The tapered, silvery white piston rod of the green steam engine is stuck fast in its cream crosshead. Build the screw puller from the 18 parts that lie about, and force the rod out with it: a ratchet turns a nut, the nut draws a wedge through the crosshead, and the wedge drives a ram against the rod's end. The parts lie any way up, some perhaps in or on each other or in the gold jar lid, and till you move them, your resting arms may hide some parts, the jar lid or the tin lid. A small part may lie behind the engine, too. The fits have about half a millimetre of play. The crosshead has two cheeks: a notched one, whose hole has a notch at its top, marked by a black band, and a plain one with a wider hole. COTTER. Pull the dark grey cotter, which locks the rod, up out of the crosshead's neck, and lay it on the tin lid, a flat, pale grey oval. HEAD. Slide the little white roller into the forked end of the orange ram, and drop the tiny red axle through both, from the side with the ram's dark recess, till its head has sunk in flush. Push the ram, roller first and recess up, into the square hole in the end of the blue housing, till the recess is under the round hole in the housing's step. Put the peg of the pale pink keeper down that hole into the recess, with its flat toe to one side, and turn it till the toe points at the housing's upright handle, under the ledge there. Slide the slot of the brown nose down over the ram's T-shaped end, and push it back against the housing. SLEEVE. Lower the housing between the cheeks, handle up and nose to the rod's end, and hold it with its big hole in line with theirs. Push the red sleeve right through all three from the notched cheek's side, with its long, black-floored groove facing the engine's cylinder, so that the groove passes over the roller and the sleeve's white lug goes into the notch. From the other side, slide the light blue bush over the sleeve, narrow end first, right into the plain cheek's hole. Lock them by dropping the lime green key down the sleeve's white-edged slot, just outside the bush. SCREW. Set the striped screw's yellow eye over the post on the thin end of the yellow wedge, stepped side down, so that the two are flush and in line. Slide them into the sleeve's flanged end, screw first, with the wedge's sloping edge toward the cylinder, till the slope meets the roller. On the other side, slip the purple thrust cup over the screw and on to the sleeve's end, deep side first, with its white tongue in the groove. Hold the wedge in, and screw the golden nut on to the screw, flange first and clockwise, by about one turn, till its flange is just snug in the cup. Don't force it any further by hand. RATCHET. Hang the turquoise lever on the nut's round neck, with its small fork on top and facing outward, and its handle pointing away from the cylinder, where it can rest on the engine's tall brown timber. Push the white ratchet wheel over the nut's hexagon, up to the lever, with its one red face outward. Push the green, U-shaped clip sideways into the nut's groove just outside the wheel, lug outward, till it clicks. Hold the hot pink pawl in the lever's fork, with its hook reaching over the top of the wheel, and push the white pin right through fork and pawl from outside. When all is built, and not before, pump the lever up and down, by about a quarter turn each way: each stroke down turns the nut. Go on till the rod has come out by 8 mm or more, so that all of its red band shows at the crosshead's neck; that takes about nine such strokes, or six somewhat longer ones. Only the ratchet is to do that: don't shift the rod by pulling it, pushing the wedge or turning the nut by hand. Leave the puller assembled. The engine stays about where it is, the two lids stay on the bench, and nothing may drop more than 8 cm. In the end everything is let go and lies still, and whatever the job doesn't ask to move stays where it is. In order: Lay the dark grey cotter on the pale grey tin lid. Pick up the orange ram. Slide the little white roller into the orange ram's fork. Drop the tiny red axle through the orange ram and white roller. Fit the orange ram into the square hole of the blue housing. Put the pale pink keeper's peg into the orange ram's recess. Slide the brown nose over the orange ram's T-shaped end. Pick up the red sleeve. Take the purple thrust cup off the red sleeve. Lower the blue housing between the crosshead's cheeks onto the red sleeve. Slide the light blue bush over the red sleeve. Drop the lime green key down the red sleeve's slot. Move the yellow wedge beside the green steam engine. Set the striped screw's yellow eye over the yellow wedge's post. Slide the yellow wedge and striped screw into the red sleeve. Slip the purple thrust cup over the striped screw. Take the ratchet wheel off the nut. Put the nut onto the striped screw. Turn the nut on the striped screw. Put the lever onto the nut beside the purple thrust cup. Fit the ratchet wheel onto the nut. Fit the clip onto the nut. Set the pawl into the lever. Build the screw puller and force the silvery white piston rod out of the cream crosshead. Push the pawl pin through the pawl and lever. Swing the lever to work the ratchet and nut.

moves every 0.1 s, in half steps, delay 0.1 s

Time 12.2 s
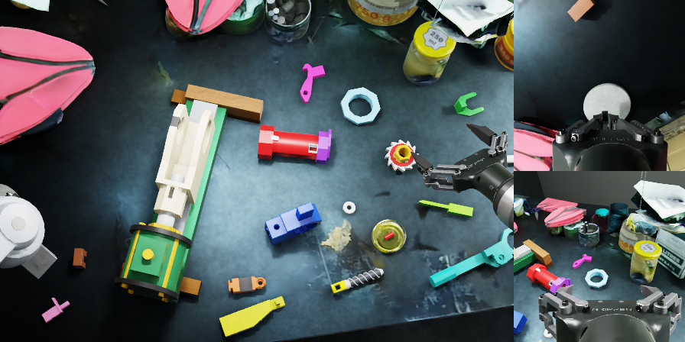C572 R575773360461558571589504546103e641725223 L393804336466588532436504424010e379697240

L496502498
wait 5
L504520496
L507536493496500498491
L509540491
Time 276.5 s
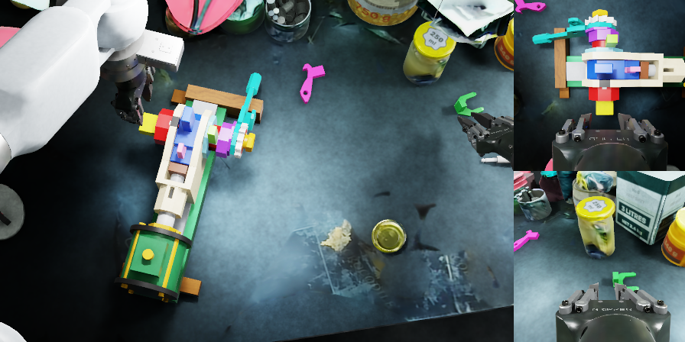C572 R599804381472570565594506534025e654696267 L458776370502600497478497403043e421664298

R514500505
hold
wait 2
R494516520
R487536535
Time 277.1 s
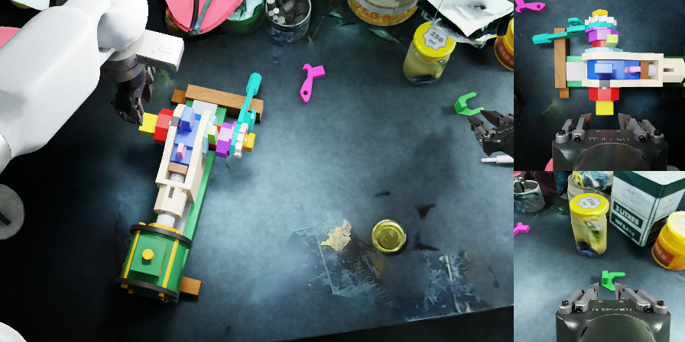C572 R602805382475571566594500535025e654697268 L458776370502600497478497403043e421664298

R485536537
R491526531
R496520524
R495518518
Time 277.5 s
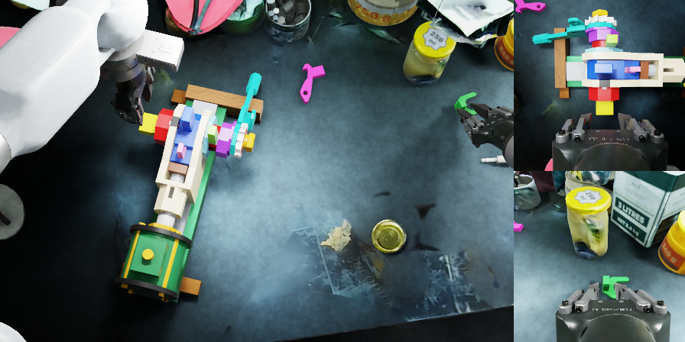C572 R599811389475570566594500535025e651707270 L458776370502600497478497403043e421664298

R497510510
R500504504
R502500502500498500476
R500500502500498500476
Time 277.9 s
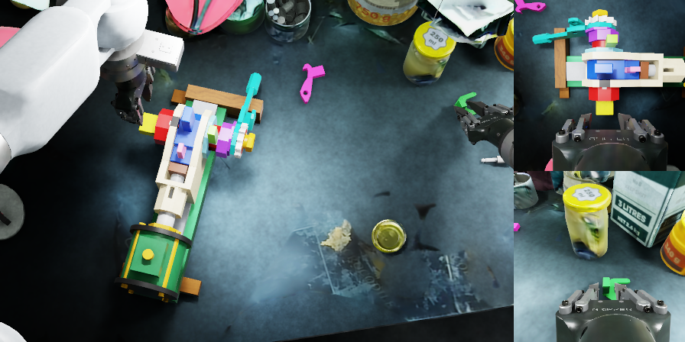C572 R599813390475571566594500535015e649709271 L458776370502600497478497403043e421664298

R500500502500500500486
R500500500500500500491
R500500500500500500491
R500500500500500500491
R500472500
R500444500
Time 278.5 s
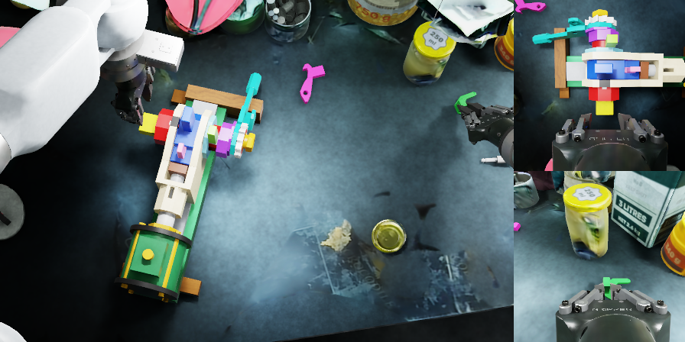C572 R599812389475571566594500535010e650707271 L458776370502600497478497403043e421664298

R502426504
R500424506
R498452504
R498480504
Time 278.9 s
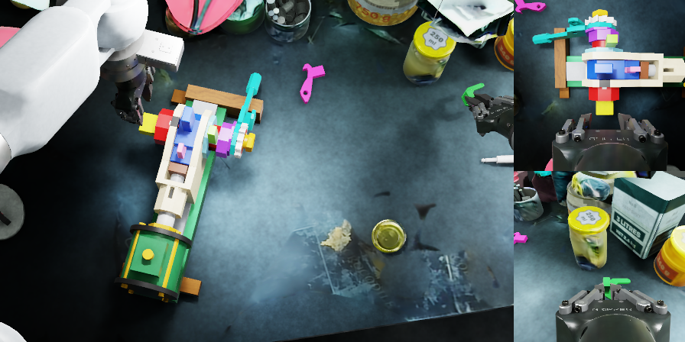C572 R599801390475571566594500535010e652701270 L458776370502600497478497403043e421664298

hold
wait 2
R463488489498506522491
R426478478496514544491
R402472470498514550491
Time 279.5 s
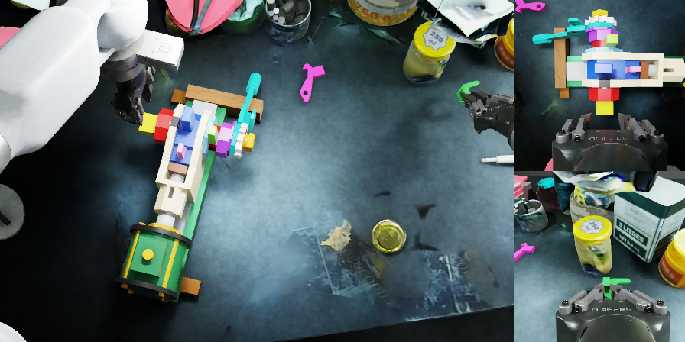C572 R592797388468567567594516530010e653700269 L458776370502600497478497403043e421664298

R397470465498512550491
R389468463498512550491
R383468462496514550491
R379468460496512552491
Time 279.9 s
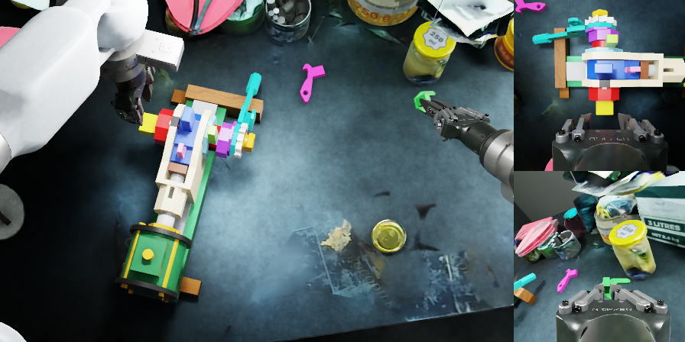C572 R573791383455555570587545521010e653702267 L458776370502600497478497403043e421664298

R379466462498512550491
R381466462498514550491
R379464460496514552491
R381466460496514552491
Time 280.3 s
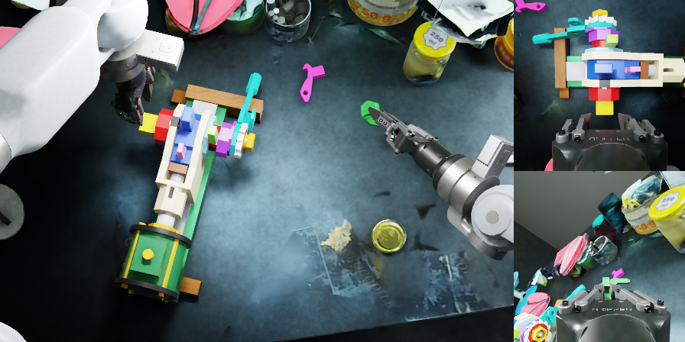C572 R546783375445536575563577510010e648715265 L458776370502600497478497403043e421664298

R381464462498514552491
R381466460498514552491e441610463
R383468460496514552491e427614456
R395468465496514552491
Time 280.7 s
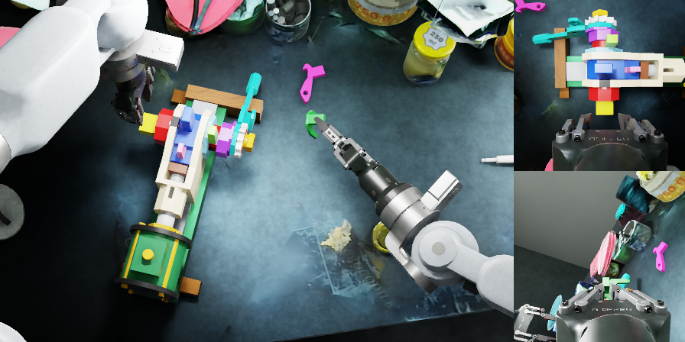C572 R526777368443519580537593504010e640732260 L458776370502600497478497403043e421664298

R404468470498514550491
R424482476497512542491
R440490479495510536491
R471496490496506520491
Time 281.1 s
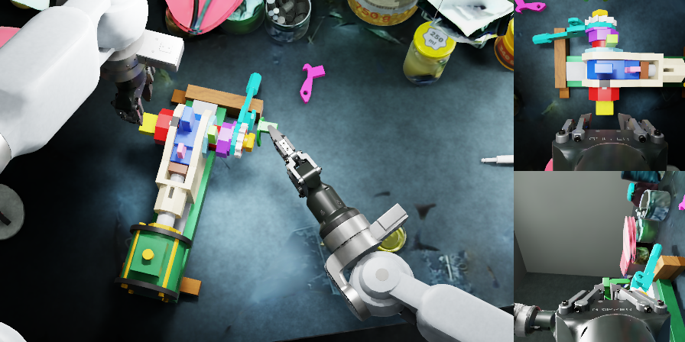C572 R508770363447502585505600501010e624749253 L458776370502600497478497403043e421664298

R490504495
R502504500
hold
hold
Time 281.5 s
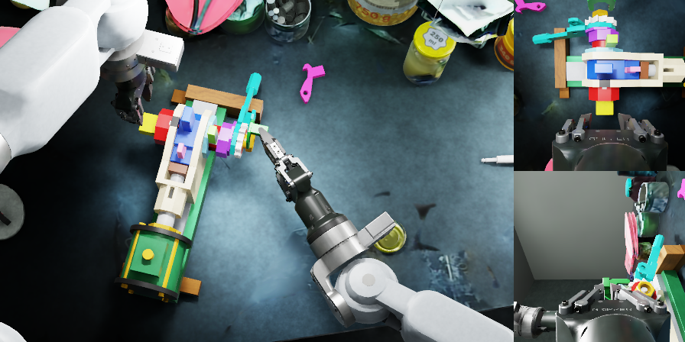C572 R505770362448500586499600500010e620753251 L458776370502600497478497403043e421664298

hold
R498506502
R494510503
R492514503502500502491
R490512503
R492516501
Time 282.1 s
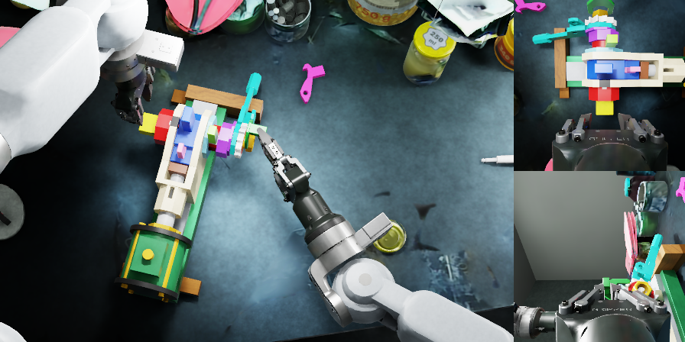C572 R504772363448499586498600500010e618754251 L458776370502600497478497403043e421664298

R494512501
R496512500
R498512500
R498514500
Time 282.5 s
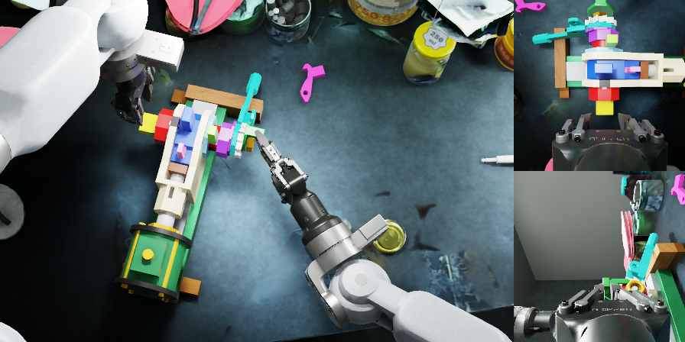C572 R504775363448499586498600500010e617755251 L458776370502600497478497403043e421664298

R498518500
R498512500
R500504500
hold
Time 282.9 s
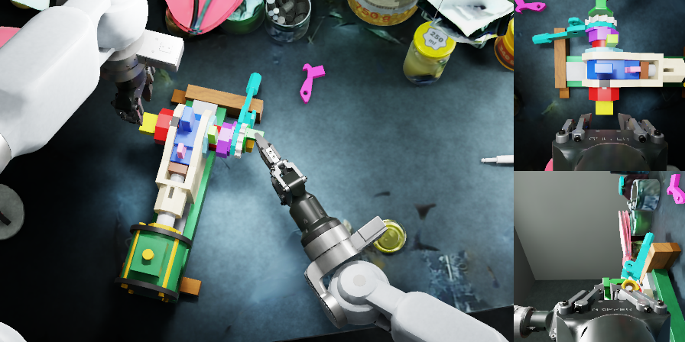C572 R503777363448499586498600500010e616755251 L458776370502600497478497403043e421664298

hold
R500506500
R502510498500502502491
R502514500
R500516500
